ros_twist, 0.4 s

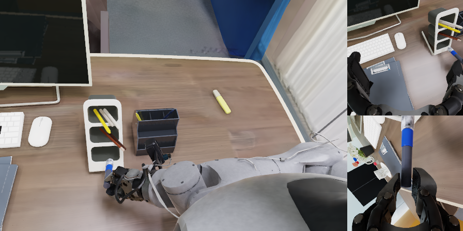R 296 195 148, 43 60 -68, -51 -46 -73, 18. L 354 448 365, 76 -32 -56, -36 -93 3, 121. Camera 20 205 835, 55 -25 -80, -18 -97 18

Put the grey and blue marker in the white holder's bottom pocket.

right_twist: {linear: {x: 0.007, y: 0.058, z: -0.005}, angular: {x: 0.04, y: -0.13, z: -0.17}}
right_gripper: {position: 0.000}
left_twist: {linear: {x: 0.000, y: 0.000, z: 0.000}, angular: {x: 0.00, y: 0.00, z: 0.00}}
left_gripper: {position: 0.121}
